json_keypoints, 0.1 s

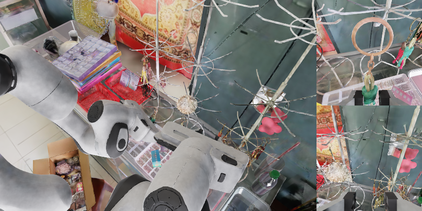R 437 88 416, 83 20 -53, 24 -97 1, 34. L 487 340 176, 66 -18 -73, -25 -97 1, 17. Camera 147 -3 888, 46 42 -78, 68 -74 0
{"right": {"points": [337.2, 65.0, 479.1, 430.1, 114.7, 415.7, 442.9, 62.2, 416.3]}, "left": {"points": [407.8, 361.4, 264.2, 482.2, 322.4, 176.5, 491.3, 358.2, 176.1]}}

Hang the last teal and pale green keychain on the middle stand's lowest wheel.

{"right": {"points": [337.2, 64.8, 478.9, 430.2, 114.4, 415.5, 442.9, 62.2, 416.1]}, "left": {"points": [422.0, 357.6, 266.8, 498.4, 323.3, 179.4, 505.8, 355.7, 179.4]}}
